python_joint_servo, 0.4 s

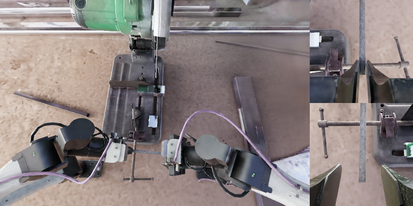R joints 64 41 39 -30 -19 -11, 63 -63 186, 5 87 -50, 100 -6 -1, 59. L joints -55 46 43 -33 33 21, 73 61 189, -6 -86 -50, -100 7 1, 10. Camera 56 -31 738, 33 1 -94, 1 -100 -1
right.servo_j([1.124, 0.709, 0.688, -0.532, -0.333, -0.195])
right.gripper.move(0.059)
left.servo_j([-0.962, 0.806, 0.745, -0.576, 0.573, 0.374])
left.gripper.move(0.010)

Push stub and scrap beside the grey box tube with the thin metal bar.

right.servo_j([1.116, 0.706, 0.693, -0.539, -0.346, -0.198])
right.gripper.move(0.060)
left.servo_j([-0.962, 0.798, 0.748, -0.583, 0.578, 0.379])
left.gripper.move(0.000)
